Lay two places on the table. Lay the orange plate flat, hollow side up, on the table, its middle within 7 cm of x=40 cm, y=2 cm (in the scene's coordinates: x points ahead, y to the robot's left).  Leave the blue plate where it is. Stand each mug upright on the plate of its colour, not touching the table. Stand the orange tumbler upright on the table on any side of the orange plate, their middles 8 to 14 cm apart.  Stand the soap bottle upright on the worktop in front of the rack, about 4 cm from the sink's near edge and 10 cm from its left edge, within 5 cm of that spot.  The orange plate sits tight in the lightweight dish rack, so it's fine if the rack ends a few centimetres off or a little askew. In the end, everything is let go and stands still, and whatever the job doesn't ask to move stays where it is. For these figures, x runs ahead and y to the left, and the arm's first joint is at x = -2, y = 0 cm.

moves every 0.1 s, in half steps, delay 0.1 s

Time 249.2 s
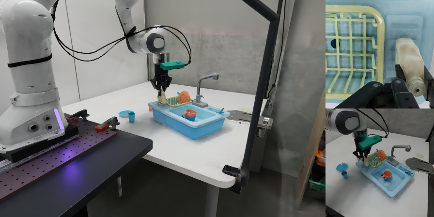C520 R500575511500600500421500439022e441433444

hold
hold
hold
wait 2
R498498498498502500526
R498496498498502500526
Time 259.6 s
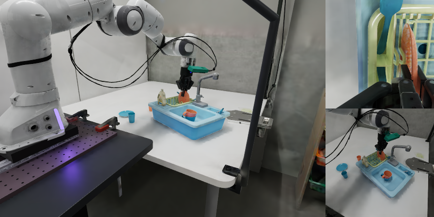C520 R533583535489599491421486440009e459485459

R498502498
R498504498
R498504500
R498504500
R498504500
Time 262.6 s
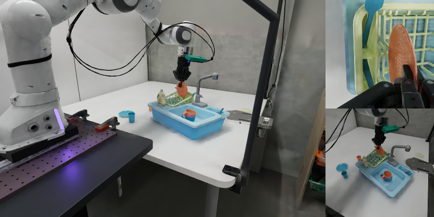C520 R527569532488599491422485439005e456464456

R491472489
R493474491
R493480491
R495492490
R498504494
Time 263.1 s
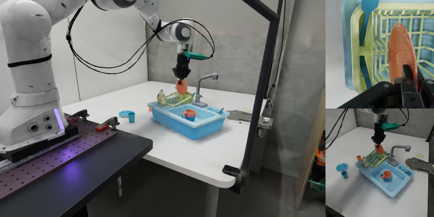C520 R526564531488599491422485440005e455461455

R500510498
R502510502
R504506506
R509504507
R509502509
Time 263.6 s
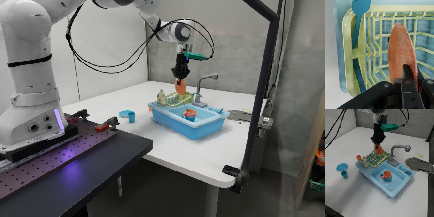C520 R525565530488599490421484440005e455460455

R507502507
R506504505
R504504506
R504504504
R502504504
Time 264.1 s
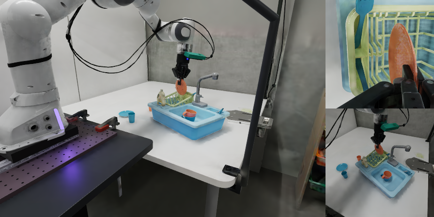C520 R526565530488599491421485440005e455460455

R502504504
R502502504
R502502504
R500500504
hold
hold
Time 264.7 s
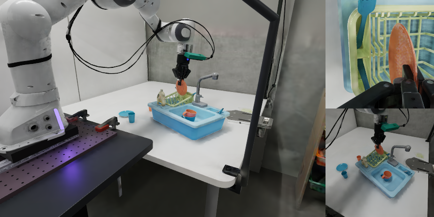C520 R527565531489599491421485440005e455460455

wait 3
R490494497500502498495
R483490491500504496495
R464478479501512490495
R445464464503518484495
R424450448502522480495
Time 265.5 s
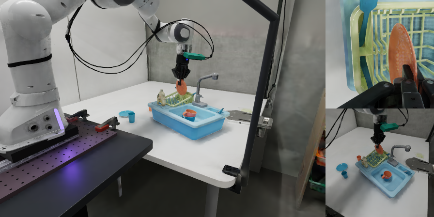C520 R526565532492599493418490444005e452456454

R406436433500526478495
R398432424500526478495
R395432416500526476495
R395434412500524474495
R395438412500524474495
